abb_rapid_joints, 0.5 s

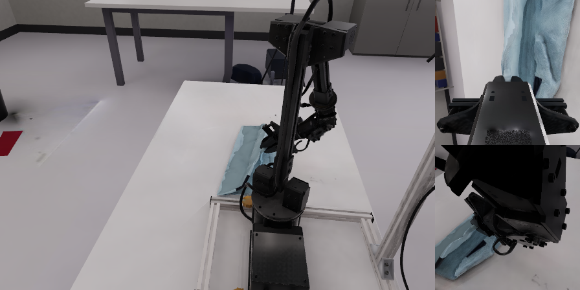R joints -31 1 57 59 62 -64, 202 17 80, 26 70 -67, -6 -68 -73, 9. Camera -418 64 524, 80 9 -59, 12 -99 0
MoveAbsJ [-30.9,0.6,56.5,59.2,62.4,-64.2], vmax, fine, tool0;
g_MoveTo 8.8;

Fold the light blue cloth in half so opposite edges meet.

MoveAbsJ [-36.0,10.6,56.2,60.5,61.1,-71.8], vmax, fine, tool0;
g_MoveTo 0.0;
